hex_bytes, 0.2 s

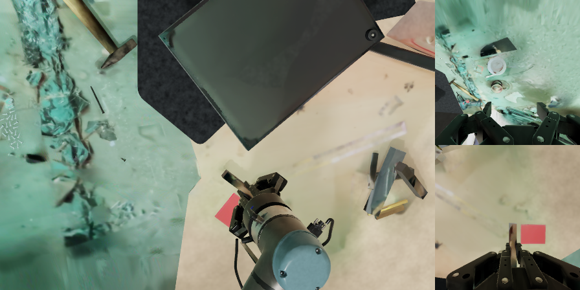R 237 928 -323, 0 100 0, -64 0 -77, 15. L -456 560 -276, 3 88 47, -100 0 6, 88. Camera 974, 19 95 -24, 98 -19 0

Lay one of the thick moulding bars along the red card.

8077F97FB8007FF808FE8800800800800800800000
